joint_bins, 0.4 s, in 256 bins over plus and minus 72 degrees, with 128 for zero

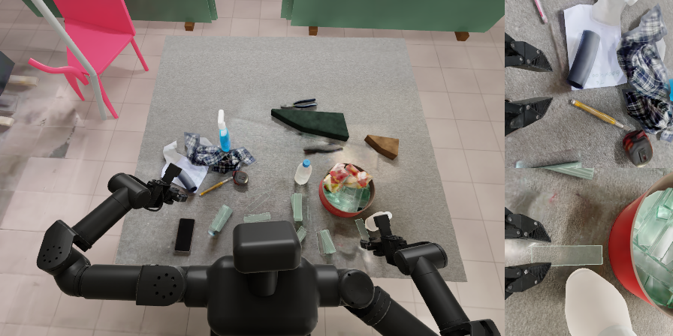R joints 81 -50 -57 -135 -62 55 5, 183 -464 43, 28 7 -96, 23 -97 0, 32. L joints -98 88 -109 -122 88 58 8, 368 352 101, 30 -17 -94, -50 -86 -1, 42. Camera -6 12 1238, 41 2 -91, 2 -100 -2

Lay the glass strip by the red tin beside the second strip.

131 131 123 124 127 130 130 49 128 128 128 128 128 128 128 99
